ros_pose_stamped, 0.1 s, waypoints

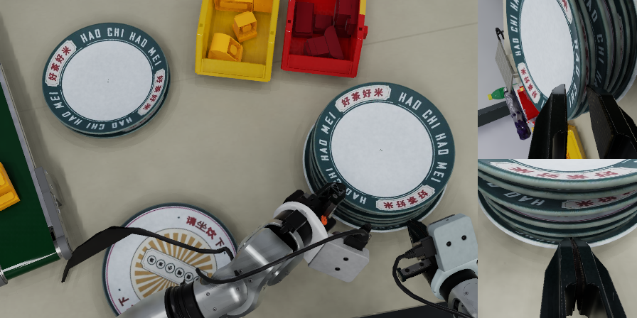R 289 -265 50, 85 24 -47, 28 -96 0, 0. L 327 -157 108, 54 -63 -56, -36 42 -83, 17. Camera 79 -9 914, 36 -3 -93, -10 -100 0
right_pose: {position: {x: 0.2889, y: -0.2650, z: 0.0504}, orientation: {x: -0.850, y: -0.123, z: -0.508, w: 0.071}}
right_gripper: {position: 0.0000}
left_pose: {position: {x: 0.3272, y: -0.1573, z: 0.1080}, orientation: {x: -0.306, y: 0.828, z: -0.442, w: 0.161}}
left_gripper: {position: 0.0165}

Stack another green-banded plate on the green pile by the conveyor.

right_pose: {position: {x: 0.2875, y: -0.2633, z: 0.0468}, orientation: {x: -0.853, y: -0.116, z: -0.504, w: 0.076}}
right_gripper: {position: 0.0001}
left_pose: {position: {x: 0.3291, y: -0.1615, z: 0.1045}, orientation: {x: -0.301, y: 0.830, z: -0.441, w: 0.159}}
left_gripper: {position: 0.0159}
